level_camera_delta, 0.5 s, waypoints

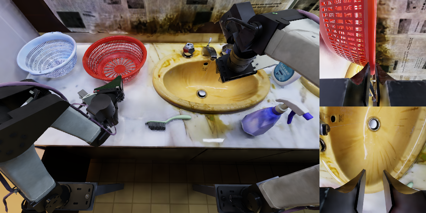R 223 402 337, 31 88 38, 20 33 -92, 29. L -170 464 368, -18 6 98, 0 -100 6, 8. Camera 558, 0 89 46, 100 0 0

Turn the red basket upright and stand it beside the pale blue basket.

R504507501497501499501 L500491501503499498492
